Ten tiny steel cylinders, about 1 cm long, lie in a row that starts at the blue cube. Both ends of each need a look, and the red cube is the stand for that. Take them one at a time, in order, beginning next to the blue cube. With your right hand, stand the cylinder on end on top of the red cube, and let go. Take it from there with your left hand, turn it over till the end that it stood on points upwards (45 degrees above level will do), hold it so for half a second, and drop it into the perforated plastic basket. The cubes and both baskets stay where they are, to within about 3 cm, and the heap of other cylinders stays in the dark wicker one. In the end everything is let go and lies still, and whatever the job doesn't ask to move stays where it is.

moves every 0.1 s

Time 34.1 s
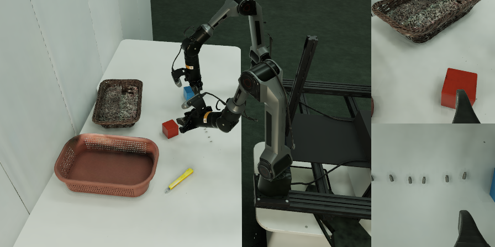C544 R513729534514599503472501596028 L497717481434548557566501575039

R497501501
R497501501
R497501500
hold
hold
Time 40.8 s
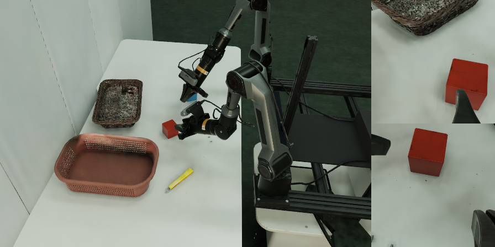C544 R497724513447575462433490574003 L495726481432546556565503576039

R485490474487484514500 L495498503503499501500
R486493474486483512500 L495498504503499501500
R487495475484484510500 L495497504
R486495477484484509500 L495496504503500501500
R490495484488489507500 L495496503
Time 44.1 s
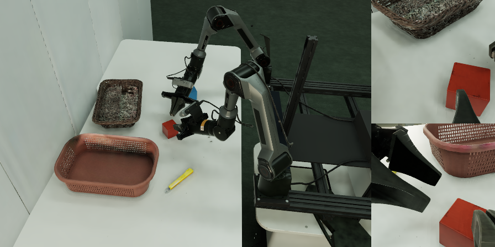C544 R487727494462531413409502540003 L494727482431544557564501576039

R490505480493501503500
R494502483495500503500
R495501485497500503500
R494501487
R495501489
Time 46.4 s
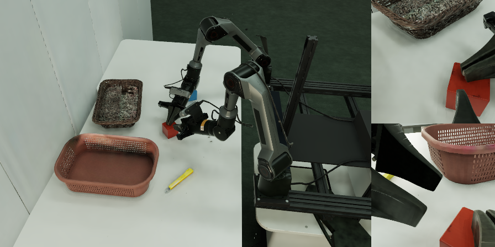C544 R484732487461524411409502540008 L494727482431544557564501576039

R500495500500500500519
R500490501501500499511
R501486502
R508483513506500496500 L491501505501498502500
R514481523509500494500 L483502510502496503500
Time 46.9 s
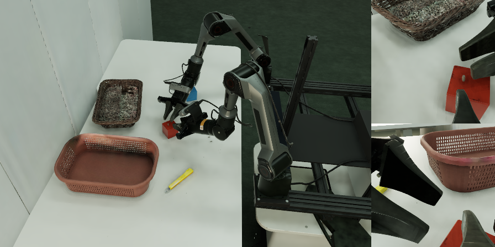C544 R484725488461526412409500541022 L492726483430543558564501577039

R517483528511500493500 L479504511502494504500
R514490531512501493500 L479509510501494503500
R512498529512502493500 L481512508501494502500
R511502525511502494500 L484512508500495502500
R510504521509502494500 L488511506499496502500
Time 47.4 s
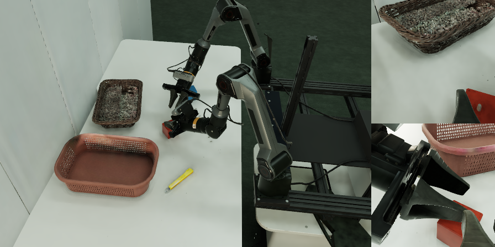C544 R489719498462541417409499541022 L483728488425538554558500581039

R506504514506502496500 L492511504499497502500
R504505509503501497500 L496512503
R503505506501501497500 L499512502
R501502503499500498500 L500510501
R501499500498499499500 L501509500499499501500
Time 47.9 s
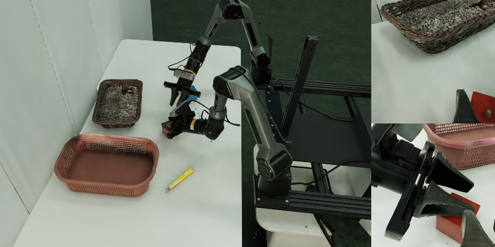C544 R490720500462544418409499542022 L481731489423536553557501582039

R500497497496498499500 L501508500
R500496496495498499500 L502507500
R500498498496499499500 L502506500
L502505500
R500502501 L502505500
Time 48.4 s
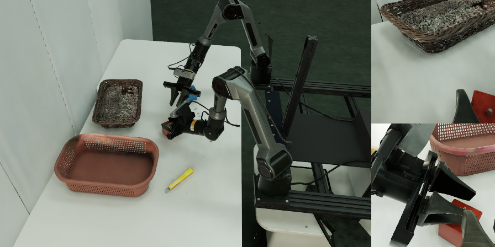C544 R490718499463540416409500541022 L481732489423536552556501583039

R500503501 L502505499
R500502501 L501504499
R500502501 L501502499
R500502501
R500502501
R500502501
R499502501
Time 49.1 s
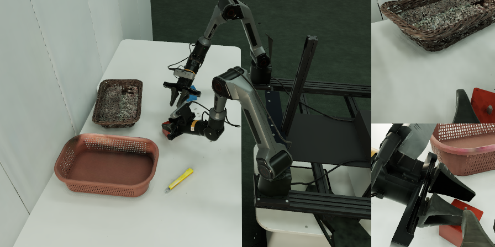C544 R490718499463540416409501541022 L481732489422536552556501583039

hold
hold
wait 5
L500501500500500500495
L500500500500500500495
L500500500500500500495
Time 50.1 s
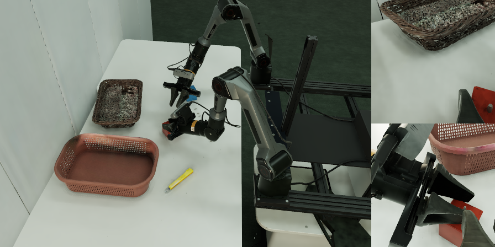C544 R489719499463540416409502541022 L482733489422536552556502583034

L500500500500500500495
L500500500500500500495
L500500500500500500495
L500500500500500500495
L500500500500500500495
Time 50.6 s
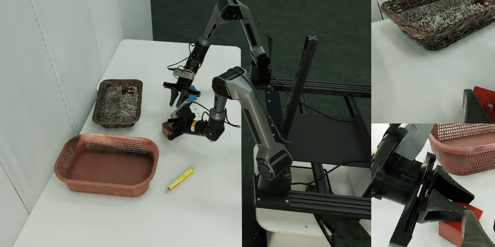C544 R489719499463540416409502541022 L482733489422536552556502583025

L500500500500500500495
L500500500500500500495
L500500500500500500495
L500500500500500500495
L500500500500500500495
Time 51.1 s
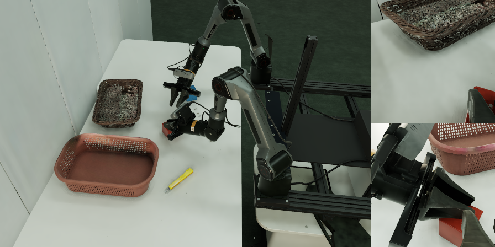C544 R489719499463540416409502541022 L482733489422536552556502583016

L500500500500500500495
L500500500500500500495
L500500500500500500495
L500500500500500500495
L500500500500500500495
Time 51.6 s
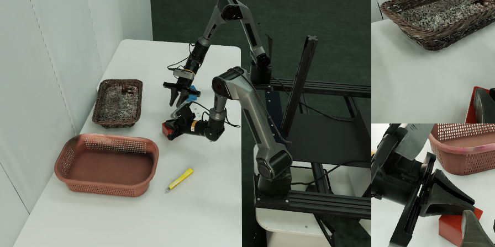C544 R489719499463540416409502541022 L482733489422536552556502583005

L500500500500500500495
hold
hold
hold
L500500500500500500508
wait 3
R505499505506505500500 L497485498497504505500
R510497511511510500500 L493471495494508511500
R509498512512510500500 L493470495494508511500
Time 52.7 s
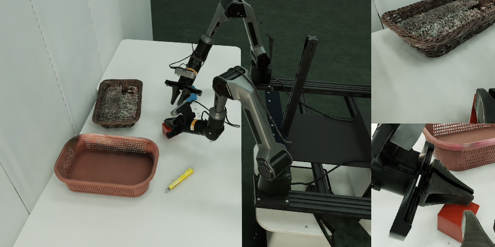C544 R491718501459545421411500546022 L481729488423533554559508580004

R511500513513511499500 L487469490494509512500
R512502515514512499500 L483468485494510513500
R513503515514511499500 L482470484494509513500
R514505516514511498500 L480472482494509513500
R515506516514510497500 L477473480493509512500
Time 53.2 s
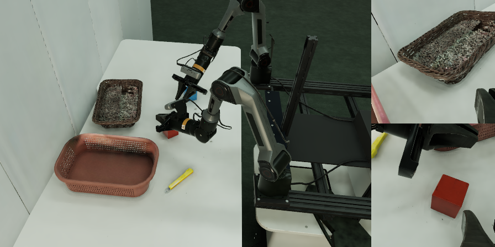C544 R495718506449558436418492557022 L473718482424525560565524572004

R516507517514510496500 L474473477493510512500
R512506513511508497500 L481480484495508509500
R513507514511508496500 L480483484495507509500
R514508515511508494500 L476483482494507509500
R517510517512509493500 L471480477493508511500
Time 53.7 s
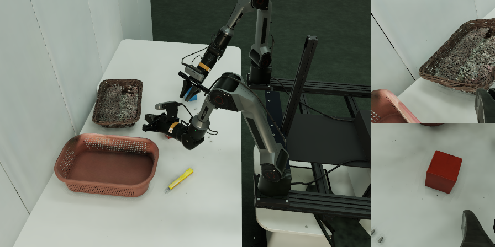C544 R499719511446569451425487565022 L463710474428519567568538563004

R514509514510507494500 L477484481495506508500
R515510513510506493500 L477485481495506508500
R515511514510507492500 L474486478495507508500
R517512515511508490500 L469485474494507509500
R514510513509507492500 L476492478495505505500
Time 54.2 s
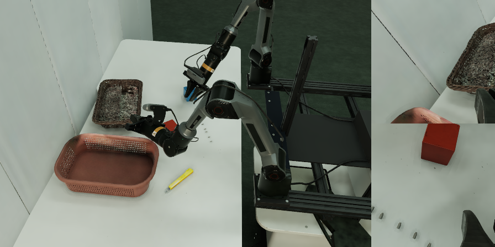C544 R504724516450579466430486570022 L452703465432513572567551554004

R512509511509506492500 L477495478495505504500
R511509510509506491500 L473495476495505505500
R511510511509507490500 L469493473494506507500
R510508510507506491500 L476495477495504505500
R511510509507506490500 L476495476495505505500
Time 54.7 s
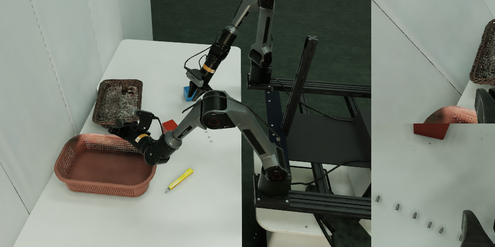C544 R507726520456587478435486575022 L441700456436511576565561546004

R511513508508506488500 L473494475495506506500
R512515509509506486500 L469493472495507508500
R511512508507504489500 L477494476497505505500
R513514508508506486500 L478495476496505505500
R514517509509508482500 L475494476496505506500
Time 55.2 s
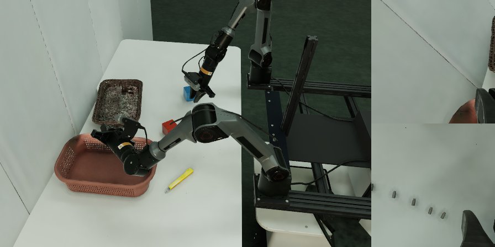C544 R510731523468594490440489579022 L430698448442509581562570536004

R514520509509511479500 L478495478496504506500
R515521509508512477500 L483497481497503504500
R514519508507511477500 L491499488485503521500
R512517507506511478500 L496499493473504539500
R511514507505509481500 L498499495463504554500
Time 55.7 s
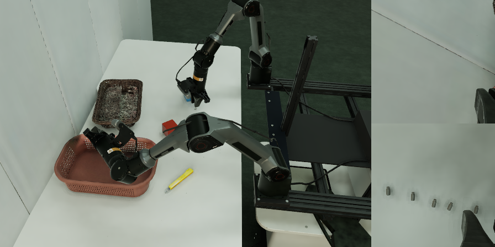C544 R512738524493600501452496587022 L425697443445508583539590517004

R510513506504508482500 L498499496460504559500
R510510505503507485500 L498499495460504561500
R510508503502505487500 L498499495459504561500
R509505503501504490500 L498499495459504561500
R508503502501502492500 L498499495459504561500
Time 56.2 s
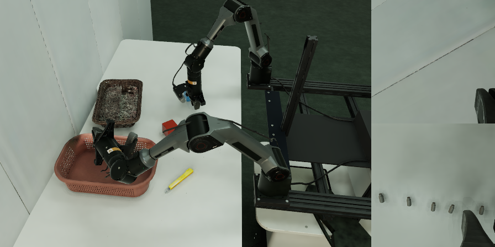C544 R512742525508600503460500591022 L425697443446508584457583464004

R505508505502501494500 L498498495459504561500
R502513508503500495500 L498498495461503559500
R502512508503499496500 L498498495472502541500
R503505504501499497500 L498498495485501522500
R502499500 L498497495494499508500
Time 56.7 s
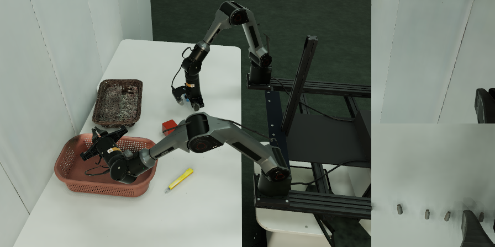C544 R512746527512599505461500592022 L425697443446509584420526446004

R502499499 L498497495498499503500
R502501499 L498497495
R504505500 L498497495
R504507500 L498497495
R504508500 L498497495
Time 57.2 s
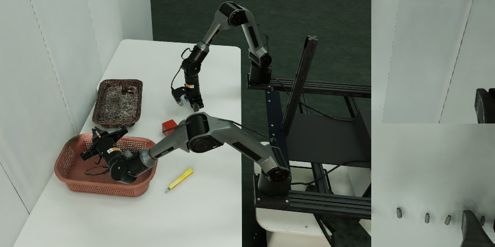C544 R512747526512599505461500592022 L425697443446509584420524446004

R504509500 L498498496
R503508500 L499498497
R503504500 L499498498
R503501500 L499498498
R503499500 L499498498
R504499500 L499498499
R504500500 L499498499
R504500501 L499498499
R504500500 L499498499
R504500500 L499498499
R504500500 L499498499
R504500500 L499498499
R504500500 L499498499
R504500501
R503500501
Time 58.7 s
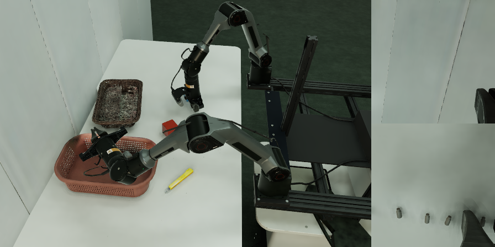C544 R512747526512599505460500592022 L424697442446509583420524445004

R502500500
R502500500
hold
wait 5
R501500500500500500495 L500500500499500500527
R500500500500500500495 L500500500500500500527
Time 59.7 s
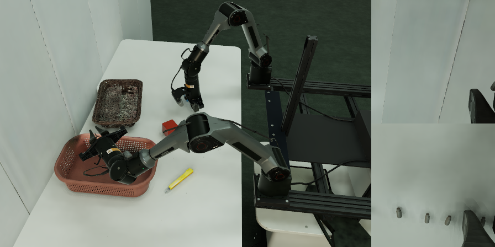C544 R512747526512599505460500592019 L424696442446509583420523445022

R500501500500500500495 L500500500500500500515
R500501500500500500495
R500501500500500500495
R500501500500500500495
R500502500500500500495 L500501500513498480500
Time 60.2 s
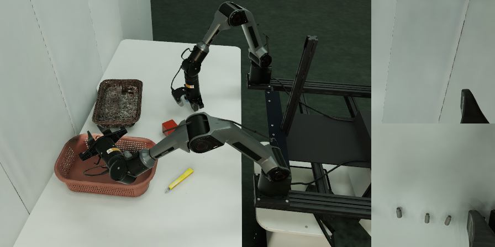C544 R512747526512599505460500592011 L424696442446509583420525445030

R500502500500500500495 L500500500526497460500
R500502500500500500495 L500500500536496445500
R500502500500500500495 L501501500540495440500
R501503500 L501502500541495438500
R501503500 L501502501541495437500
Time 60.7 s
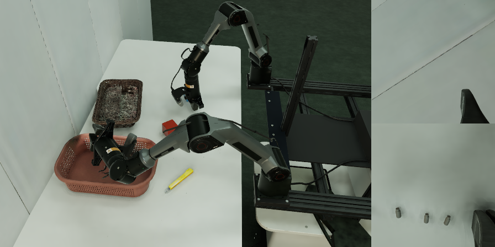C544 R512747527512599505460500592003 L424696442445509583469590470030

R501499500 L501502501542495437500
R501496501500500500508 L501503500542495437500
R499487499498497507500 L501503500541495437500
R496478496496494514500 L501503501542495437500
R493474493494491520500 L504499502536493453500
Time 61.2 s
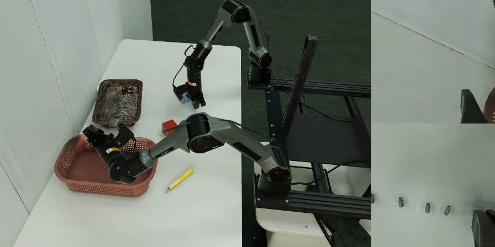C544 R513743527506600503457500590003 L424696442444508583549584525030

R489475490494489523500 L507495504529491469500
R487477488493488523500 L516492509523489480500
R486477486492488523500 L522490515521488483500
R485478484491488522500 L530492521519489484500
R485479482491489521500 L534495523517490484500
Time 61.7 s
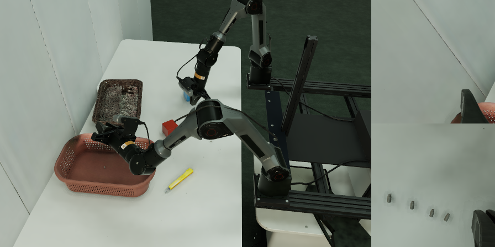C544 R508736522477597492444494583003 L433692446433503574563555555030

R487483484493491517500 L529498519513492487500
R487484484493492515500 L530500518511494488500
R488485484493492514500 L533502519509494488500
R487484483492492514500 L537504522509495488500
R490486486493494511500 L528504517507496491500
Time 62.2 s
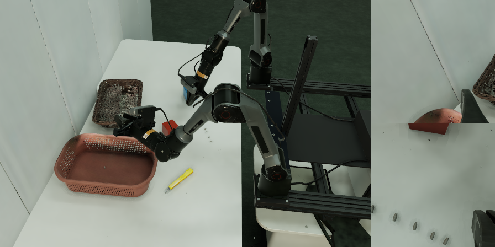C544 R504732517462590480436490576003 L446691454427504569565537566030

R489486485492494511500 L528506517506497491500
R488486483492493511500 L532507518506497490500
R486485481491492513500 L537509521506497489500
R489487485493493510500 L529508517505498491500
R489489485493493510500 L529510516504499491500
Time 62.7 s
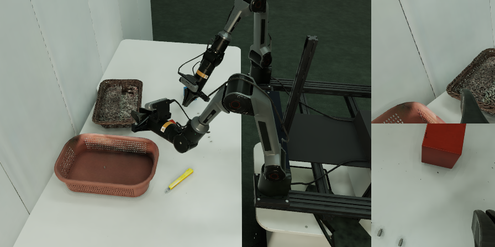C544 R500728511453582468431488571003 L458692461426508567566525571030

R488490484492493510500 L532512518503499491500
R486491481490492510500 L537515521503499490500
R489492485492494508500 L529513516503499492500
R489493484491493507500 L528515515502499491500
R487492482490493508500 L531517517502500491500
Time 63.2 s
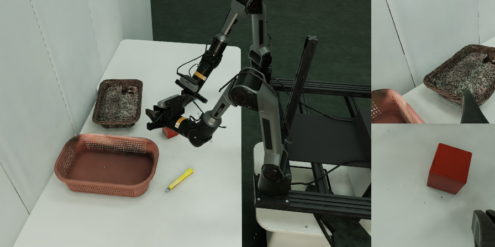C544 R496727505448573455426488566003 L471696469427514566568515572030

R485491479488492509500 L536520520501500489500
R487490482490494508500 L527517514500500492500
R486490481488493508500 L525519512500500492500
R484491479486491508500 L527524514499499491500
R484491478486491508500 L528525515499499490500
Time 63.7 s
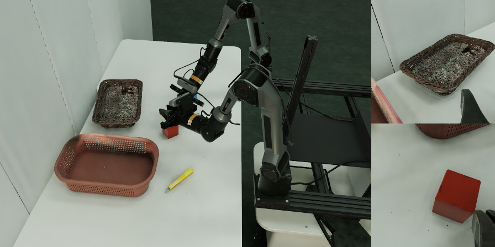C544 R491727498448561440420490560003 L482702476429521567570508571030

R484492476484489508500 L527532514497499489500
R484493475481488508500 L526538513496498488500
R488493481485491506500 L520533508496498490500
R491494483485491505500 L517534506495498491500
R492496485484491505500 L515536505495497491500
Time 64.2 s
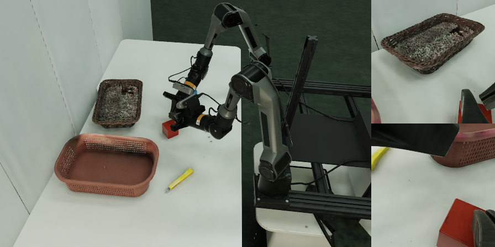C544 R486728490453544424414495550003 L490712481431532565569502573030

R493495489487493504500 L512530503495498493500
R495495490488494503500 L509528502495497494500
R495495491488494502500 L506527501496497495500
R496495493490495502500 L505522501497497496500
R497495495491495502500 L504519502497497496500
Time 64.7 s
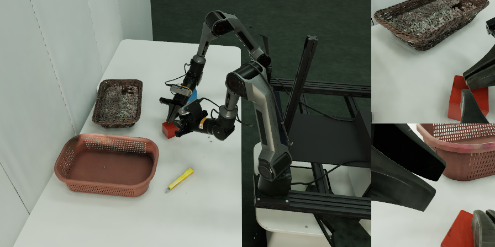C544 R484729487458532415410499544003 L493722482431540560566501575030

R498495495491496502500 L502516502498498497500
R498495496493497502500 L502514502498498498500
R499494497494497501500 L503513501498499498500
R498494497495498501500 L503511501
R499496499496498501500 L502508500
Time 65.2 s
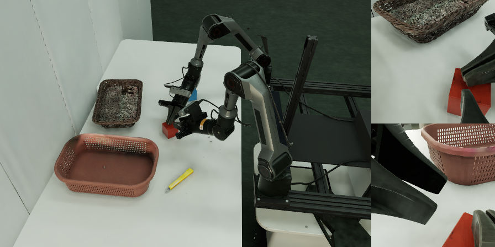C544 R484730486460527412409501541003 L493725482431543558565501576030

R499499500496499501500 L502506500
R500500501497499501500 L502504501
R499498501497499501500 L502504501
R499497501498499502500 L502504501
R499498501498499503500 L502505501
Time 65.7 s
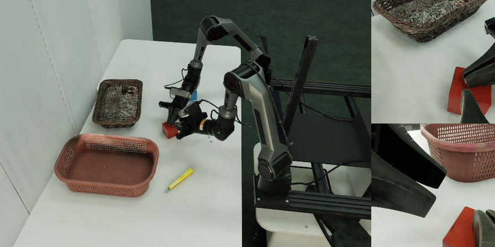C544 R484732486461526412409503541003 L493726482431543558565501576030

R499498500 L502504501
R499498500 L501503500
R499498500
R499498500
R499498500
